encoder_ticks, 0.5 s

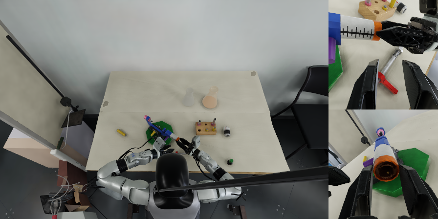R joints -13 -52 32 -17 72 0 18, 287 -52 105, 66 76 1, 66 -57 -49, 29. L joints -49 74 -53 -42 -98 20 15, 240 -3 117, 38 -83 -41, -77 -53 35, 27. Camera -96 17 1053, 53 1 -85, -3 -100 -3
1898,1457,2408,1850,2872,2043,2251,29,1488,2886,1444,1572,930,2271,2221,27

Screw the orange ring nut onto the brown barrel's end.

1899,1457,2405,1851,2871,2052,2261,41,1488,2886,1444,1572,930,2271,2221,28
